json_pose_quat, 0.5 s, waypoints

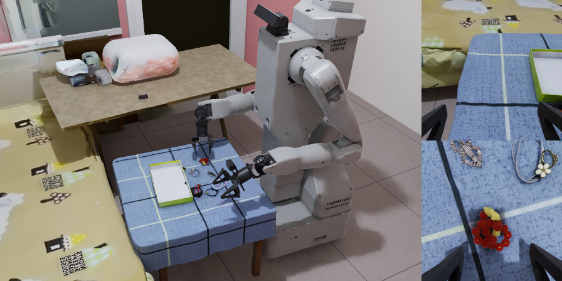R 386 -128 48, 10 37 -92, 97 -25 0, 64. L 440 253 135, 93 2 -38, 2 -100 0, 89. Camera 916 1507 1299, -27 -78 -56, -94 33 0
{"right": {"position": [0.386, -0.128, 0.048], "rotation": [0.120, -0.777, -0.599, -0.154], "gripper": 0.064}, "left": {"position": [0.440, 0.253, 0.135], "rotation": [0.004, -0.830, -0.009, -0.558], "gripper": 0.089}}

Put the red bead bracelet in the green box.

{"right": {"position": [0.382, -0.126, 0.038], "rotation": [0.117, -0.777, -0.600, -0.151], "gripper": 0.066}, "left": {"position": [0.439, 0.254, 0.133]}}
